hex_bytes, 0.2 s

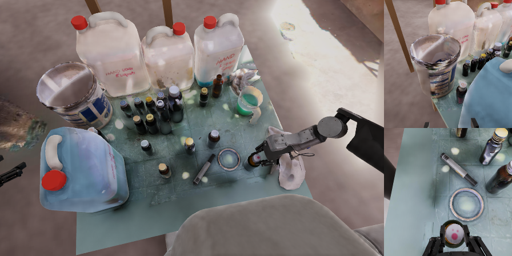R 239 721 203, -64 76 -14, -21 0 98, 29. L -507 549 140, 25 58 78, 96 -1 -30, 70. Camera 834, 0 91 41, 100 0 0

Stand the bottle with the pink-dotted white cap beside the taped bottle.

86580678D800800800FFF800800800800800800000
